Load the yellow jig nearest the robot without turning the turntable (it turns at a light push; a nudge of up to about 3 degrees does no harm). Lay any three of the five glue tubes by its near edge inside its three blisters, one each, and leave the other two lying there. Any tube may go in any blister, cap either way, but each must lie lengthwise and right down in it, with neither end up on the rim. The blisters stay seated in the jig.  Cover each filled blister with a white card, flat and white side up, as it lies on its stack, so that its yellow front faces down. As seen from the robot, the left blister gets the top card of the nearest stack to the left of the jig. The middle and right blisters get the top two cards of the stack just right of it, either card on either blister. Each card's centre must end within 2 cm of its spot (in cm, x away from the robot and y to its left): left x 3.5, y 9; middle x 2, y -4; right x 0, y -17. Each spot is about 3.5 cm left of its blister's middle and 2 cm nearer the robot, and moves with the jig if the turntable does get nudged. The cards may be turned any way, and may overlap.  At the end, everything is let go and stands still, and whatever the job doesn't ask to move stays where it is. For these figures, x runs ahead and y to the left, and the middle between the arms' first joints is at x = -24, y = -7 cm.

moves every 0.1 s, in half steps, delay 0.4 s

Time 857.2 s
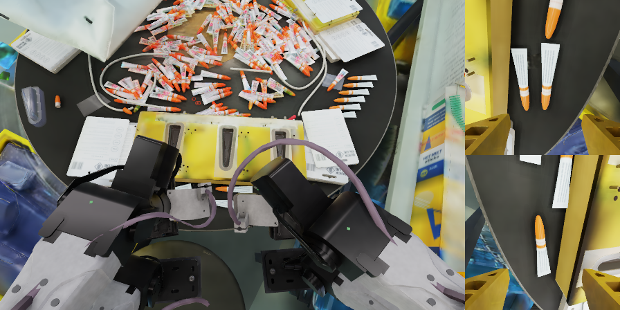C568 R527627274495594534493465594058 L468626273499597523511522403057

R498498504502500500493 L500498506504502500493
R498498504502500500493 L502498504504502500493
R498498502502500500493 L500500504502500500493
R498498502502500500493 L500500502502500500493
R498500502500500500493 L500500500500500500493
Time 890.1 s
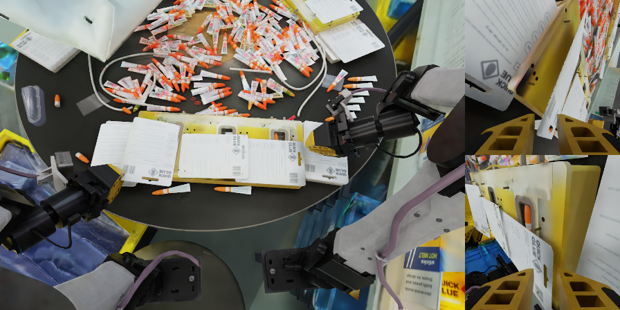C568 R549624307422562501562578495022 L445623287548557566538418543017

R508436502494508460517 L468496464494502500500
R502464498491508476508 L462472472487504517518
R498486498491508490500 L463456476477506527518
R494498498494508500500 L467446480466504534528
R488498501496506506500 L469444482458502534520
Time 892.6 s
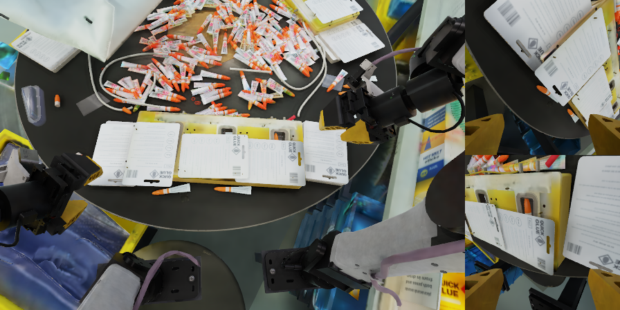C568 R555608308447585501584553494070 L438609277532585541551448568069

hold
hold
hold
hold
hold
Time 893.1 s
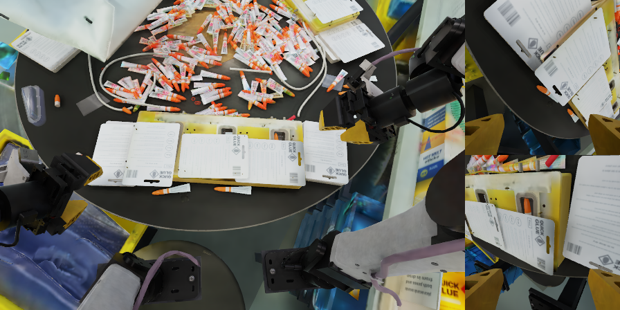C568 R555608308446584501584554494070 L438609277532585541551448568069

hold
hold
hold
hold
hold
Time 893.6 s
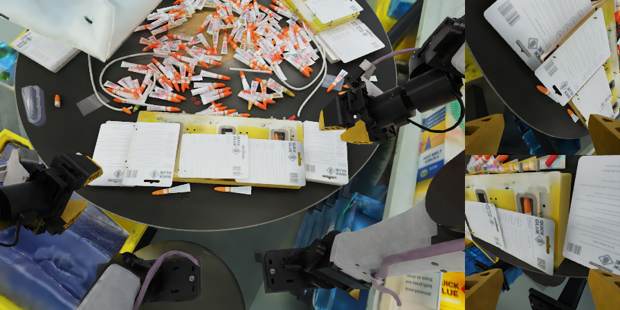C568 R555608308446584501584554494070 L438609277532585541551448568069

done
